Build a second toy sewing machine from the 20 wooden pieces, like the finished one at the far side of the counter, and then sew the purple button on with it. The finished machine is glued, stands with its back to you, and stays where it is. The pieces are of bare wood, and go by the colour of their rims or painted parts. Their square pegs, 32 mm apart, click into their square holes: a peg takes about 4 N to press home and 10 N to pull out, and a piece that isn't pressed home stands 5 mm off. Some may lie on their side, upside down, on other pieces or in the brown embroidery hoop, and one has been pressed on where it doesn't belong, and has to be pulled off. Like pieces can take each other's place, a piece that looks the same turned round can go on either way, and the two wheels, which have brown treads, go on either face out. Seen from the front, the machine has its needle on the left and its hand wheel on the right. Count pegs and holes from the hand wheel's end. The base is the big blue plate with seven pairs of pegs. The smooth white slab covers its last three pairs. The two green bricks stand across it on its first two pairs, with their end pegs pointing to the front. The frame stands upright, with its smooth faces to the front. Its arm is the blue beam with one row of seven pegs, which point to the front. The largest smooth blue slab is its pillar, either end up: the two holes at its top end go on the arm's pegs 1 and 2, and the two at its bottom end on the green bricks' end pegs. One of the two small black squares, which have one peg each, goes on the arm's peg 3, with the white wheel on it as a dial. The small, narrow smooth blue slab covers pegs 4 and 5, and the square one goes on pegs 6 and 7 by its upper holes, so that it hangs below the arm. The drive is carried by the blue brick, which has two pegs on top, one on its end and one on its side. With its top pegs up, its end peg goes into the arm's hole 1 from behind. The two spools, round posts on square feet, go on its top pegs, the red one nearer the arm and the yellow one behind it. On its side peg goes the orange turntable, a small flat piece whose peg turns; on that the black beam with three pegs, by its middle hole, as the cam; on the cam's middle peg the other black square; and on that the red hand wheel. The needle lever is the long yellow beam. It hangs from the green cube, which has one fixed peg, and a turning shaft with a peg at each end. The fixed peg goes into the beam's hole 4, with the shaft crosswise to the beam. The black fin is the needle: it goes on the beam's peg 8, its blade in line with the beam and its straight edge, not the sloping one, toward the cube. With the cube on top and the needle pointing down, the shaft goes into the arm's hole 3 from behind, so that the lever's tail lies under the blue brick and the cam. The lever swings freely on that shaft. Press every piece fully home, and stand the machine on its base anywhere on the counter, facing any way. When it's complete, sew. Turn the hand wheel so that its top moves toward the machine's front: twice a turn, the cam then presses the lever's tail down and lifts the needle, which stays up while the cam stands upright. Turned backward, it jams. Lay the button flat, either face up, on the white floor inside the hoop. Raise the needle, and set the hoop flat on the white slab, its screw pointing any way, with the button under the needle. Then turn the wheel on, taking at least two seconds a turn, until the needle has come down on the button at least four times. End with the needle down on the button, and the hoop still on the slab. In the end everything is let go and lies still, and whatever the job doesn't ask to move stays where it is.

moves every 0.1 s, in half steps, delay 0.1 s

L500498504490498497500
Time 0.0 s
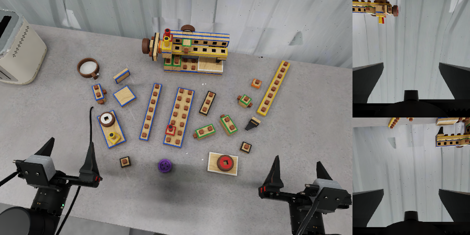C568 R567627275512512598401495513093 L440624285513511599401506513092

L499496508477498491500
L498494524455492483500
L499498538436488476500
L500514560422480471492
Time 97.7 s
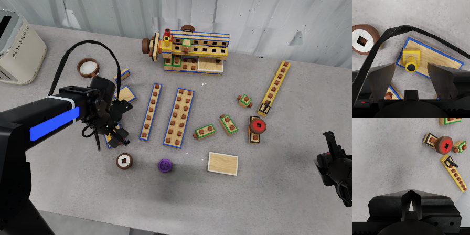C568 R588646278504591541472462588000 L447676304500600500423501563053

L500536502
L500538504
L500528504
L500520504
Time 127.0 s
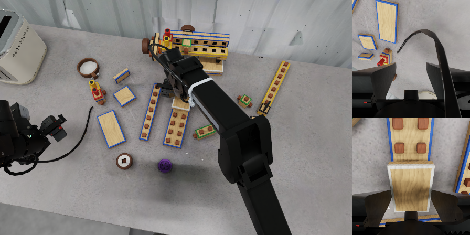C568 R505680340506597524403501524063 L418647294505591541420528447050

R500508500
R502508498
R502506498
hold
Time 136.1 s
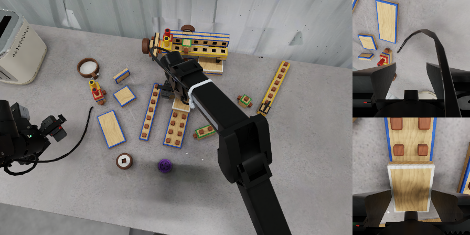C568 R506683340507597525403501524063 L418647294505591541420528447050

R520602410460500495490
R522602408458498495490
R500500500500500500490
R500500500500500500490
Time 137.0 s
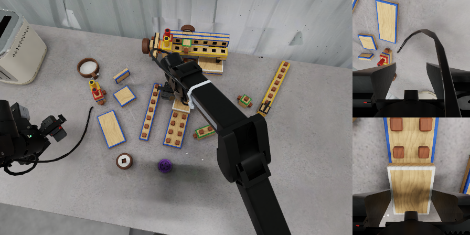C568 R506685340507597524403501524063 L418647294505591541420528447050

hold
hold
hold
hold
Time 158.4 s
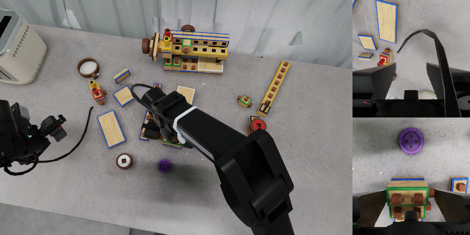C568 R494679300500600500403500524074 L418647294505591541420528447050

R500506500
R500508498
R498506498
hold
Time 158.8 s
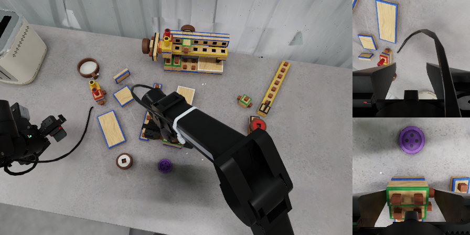C568 R494680300501600501403501524074 L418647294505591541420528447050

hold
hold
R502510494
R505518492496500498490
R507522487494500496490
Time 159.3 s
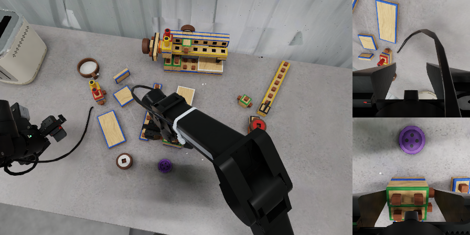C568 R495681300501600501403500524074 L418647294505591541420528447050

R513530483492500497490
R515536481490502495490
R519540477488502495490
R517534479490500495490
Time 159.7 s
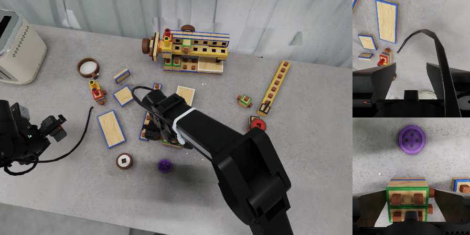C568 R495682300501600501403500524074 L418647294505591541420528447050

R515532479490500495490
R515532479492500495490
R515532479492500495490
R517532479492500495490
R517532479489500493490
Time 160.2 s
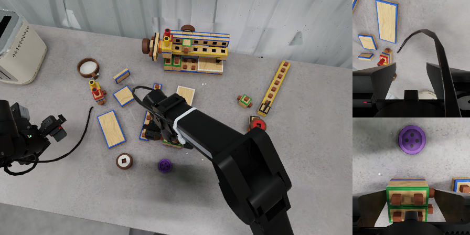C568 R495682300500600501403500524074 L418647294505591541420528447050

R517532479489500493490
R517532479491500493490
R517532479492500495490
R517532481492500495490
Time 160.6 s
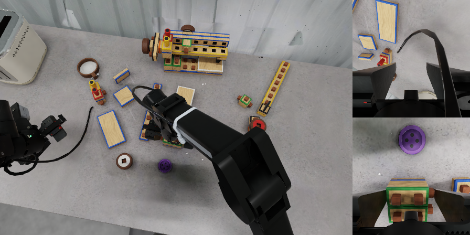C568 R495682300500600500403500524074 L418647294505591541420528447050

R517532481491500493490
R517532479491502493490
R509512491496502496490
R500492506502500502490
R500496504502500502519
R502498502500500500519
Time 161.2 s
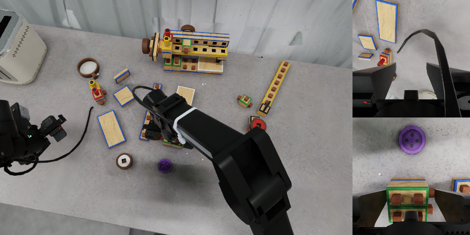C568 R495682300500600501403500524075 L418647294505591541420528447050

R502482500500500500516 L501496518500508502500
R500464502 L502494536500518504500
R523436511502506502500 L509490578505540508500
R541414521502512506500 L515488607505558510500
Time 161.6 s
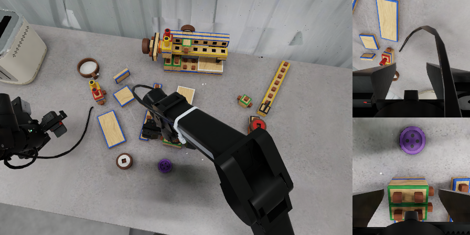C568 R495679300500600501403500524091 L418646299506591541416527452050

R584416533505524508500 L525496633509572513495
R613430535505532510500 L531508638509580515495
R628442526507534510500 L539530636511582515493
R628444520509534511500 L543540631513580513495
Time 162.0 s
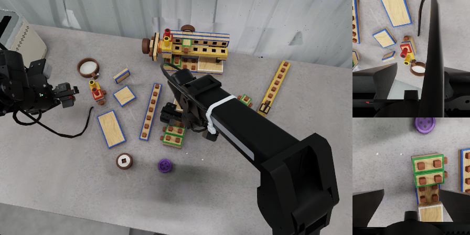C568 R511665306496600504408495539091 L422646324516590540402520493045

R625448510511534513500 L552558623513578513494
R627450504513534513500 L558568616515578511500
R628454492515536511500 L565584604515576511500
R627458484517536509500 L566594592515574509500
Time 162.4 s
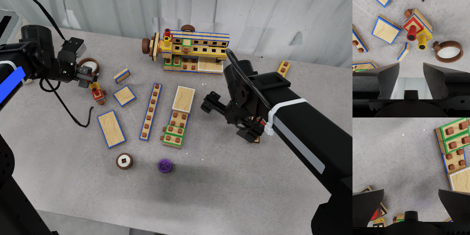C568 R537656306492599511420487559091 L430658348527588538409511540039

R624460472517536509500 L565594574514564507500
R624464462519536509500 L564592556512554505500
R621468450520540507500 L546570533508534501500
R616472440520540505500 L533550520504520500500
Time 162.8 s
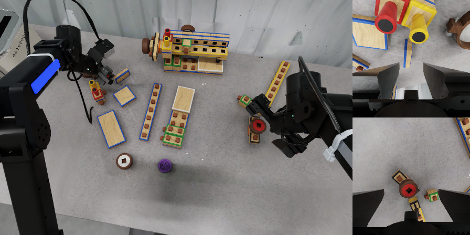C568 R561650299491597522439478576091 L441674362535587534429501571039

R604476433522540503500 L519526509502510498500
R596480430522538501500 L510514503
R574486439520532501500 L508508497
R559490448518526499500 L508508497
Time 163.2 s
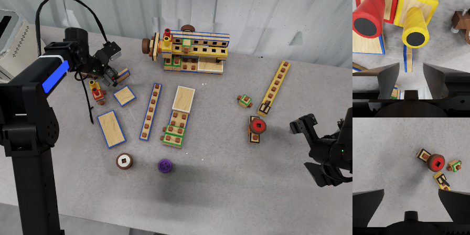C568 R581647285498594534461468587091 L443678364536587533433499575039

R536492466514518499500 L508508495
R525490478512512497500 L508508495
R512490493510504497500 L506508496
R506492502506500500500 L504506498
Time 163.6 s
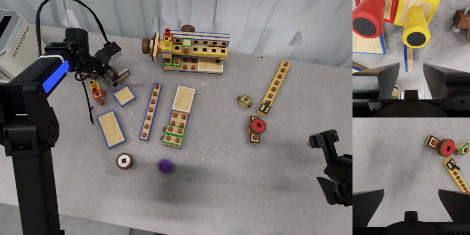C568 R588647277503592539471464589091 L443678364537587533434500575039

R502492506 L504504498
R502492506
R502490506
R502492506
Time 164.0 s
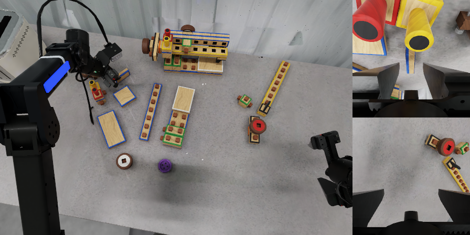C568 R588647277503592539471463588091 L444679363538587532434501575039

R500494504
R500494504
R502496504
hold
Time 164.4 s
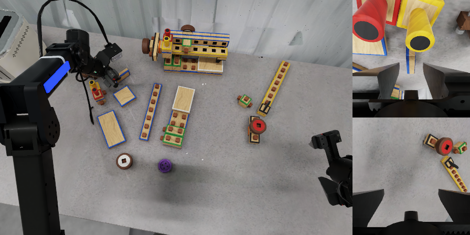C568 R588646278503591541471462588091 L444679363538587532434501575039

hold
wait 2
L506510506
L513520511
L517532515
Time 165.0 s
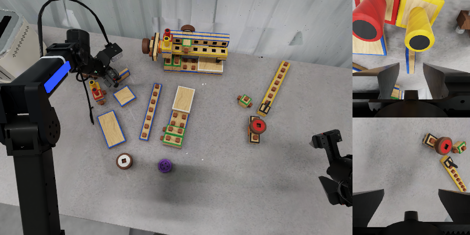C568 R588646278503591541471462588091 L444680364538586533434500575039

L517536513
L511528511
L505518510
L500508506500500502461
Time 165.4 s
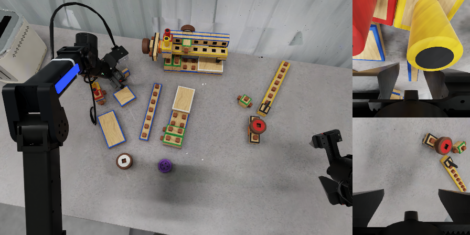C568 R588646278503591541471462588091 L448686366539586532435501576039

L496506504500500502461
L496504500500498502476
L496504498500498502485
L496506498498498502486
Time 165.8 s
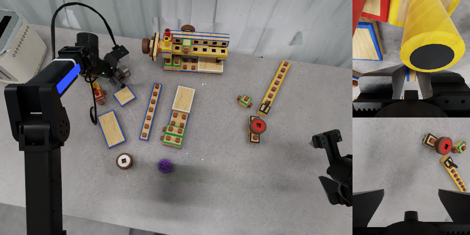C568 R588646278503591541471462588091 L448686367539586533435501576015

L496504498498498502486
L496504498
L496504498
L496504498
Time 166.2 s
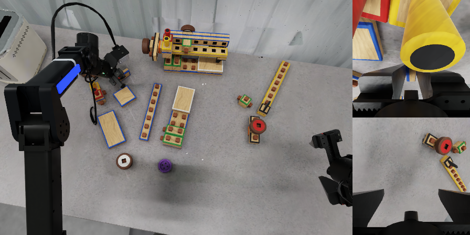C568 R588646278503591541471462588091 L448686367539586533435501576015

L496504498
L496504498
L498504498
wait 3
R491498513500500504500 L498482500
R482496527501498510500 L498460502502500500490
R458492557502496524500 L498424528512494493490
R437490576502494536500 L502392560525488486490
R414490590501492544500 L497358572534476474490
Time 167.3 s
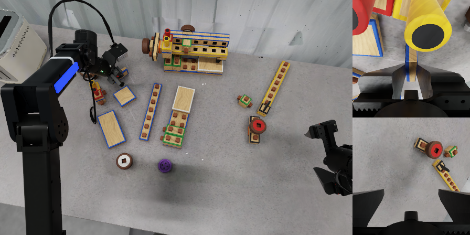C568 R584645286494591542472458586091 L447681368536586535432499573015

R402490593497492548500 L491342569536466464490
R390494589491492549496 L481368511515450447490
R383498582487494549500 L469404458494436434490
R376504570481494547495 L484466411475436431490
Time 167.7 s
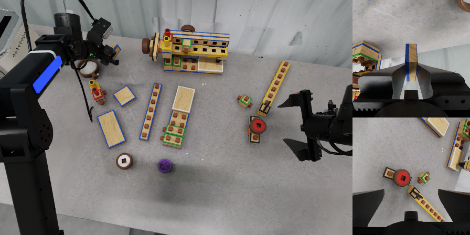C568 R566643304466585540478452585089 L443661373540574554415508552015

R374506562479494547500 L505502395472442436490
R369510553475492544500 L539526391474454444490
R367514545473492544500 L553528396479462449490
R362518531469492540500 L574520409489468453490
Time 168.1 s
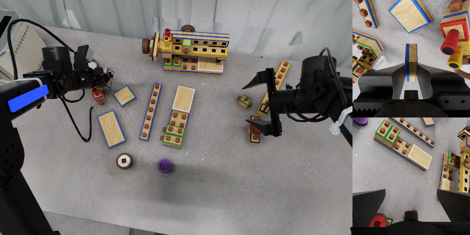C568 R543644318441576528485457589086 L443667349543573553411545510015

R359522523466492538500 L587514416495472454490
R366524511466492534500 L610494437509480453490
R374526502466492530500 L625476452517484453490
R398526497469494522500 L637444475529492452490
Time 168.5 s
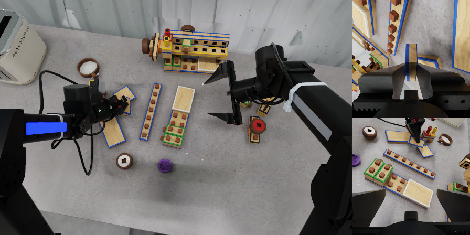C568 R517648323424564510487470594086 L459675329551566556425566490015

R415524494475494518500 L637424487537498451490
R443522492483498509500 L622414496539502453490
R464520494490500505500 L608414493535506458490
R484514495494502502500 L576426497528506468490
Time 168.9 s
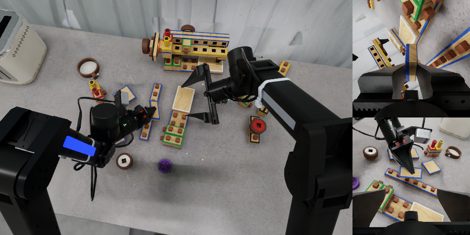C568 R503651322419558501486479597086 L483667324564541565446584501015

R494512494494500500500 L554440496522506476490
R497510492492500501500 L524462500513504487490
R500508494494500500500 L512472503510502493490
R499508492494500500500 L506478504508502497490
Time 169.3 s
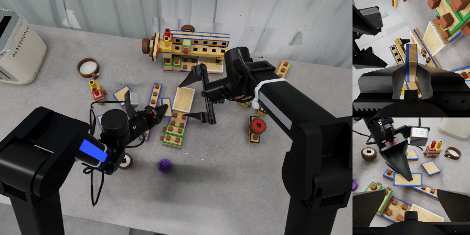C568 R502652323418558501486479597086 L492661323569528567456589508015

R497508492494500500500 L506478504508504497490
R497506492 L506478502508504497490
R498504494 L506478502508504497490
L504482502508504497490
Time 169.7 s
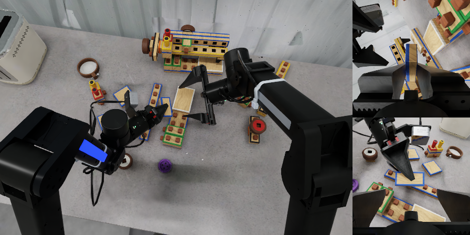C568 R502652322418558500486480597086 L491660323569527567456589509015

L504488502506504500490
L502494500
hold
hold
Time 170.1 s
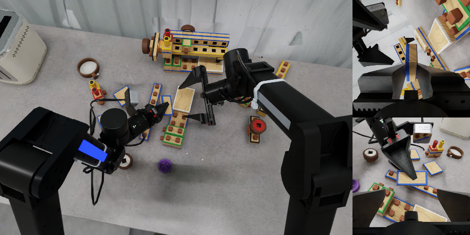C568 R502653322418558500486481597086 L492658324570525567457589512015

hold
R486508501
R472518502502500502500
R458526503
R456526505
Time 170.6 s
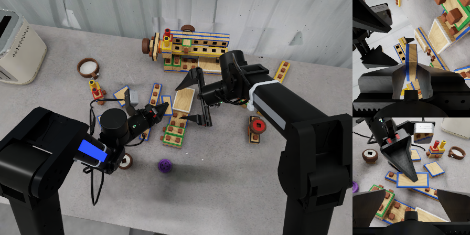C568 R498655321418557499486481597086 L492658324570525567456589512015

R468520506
R478516507
R493510509504502500460
R499504508504502500460
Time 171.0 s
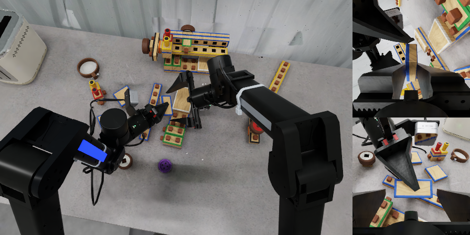C568 R492658321417556499486481597079 L492658324570525567456589512015

R502502506502502500460
R502500504502500498460
R502500504502500498460
R502502504502500498460
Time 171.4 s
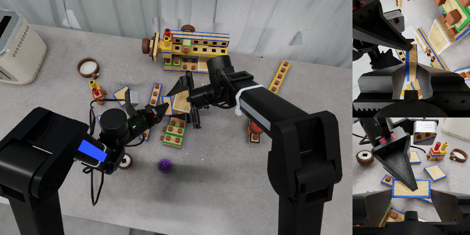C568 R492659322417556500486480597063 L492658323570525566457589512015

hold
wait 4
L500500500500500500519
L500500500500500500519
R500500500 L489496489500500500517
